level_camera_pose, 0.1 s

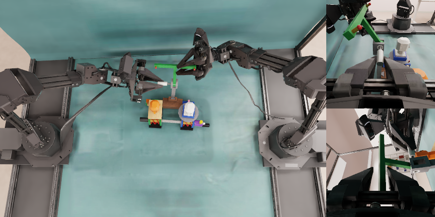R 45 791 372, -91 -12 -40, 0 96 -28, 26. L -23 861 348, 98 18 -8, -8 -3 -100, 12. Camera 1039, -1 96 28, 100 1 0
R511698343409488460500596472026 L494715337598518492492497400012

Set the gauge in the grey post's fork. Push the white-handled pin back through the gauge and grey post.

R514697342409488460500596473026 L494715338598518492493496400000
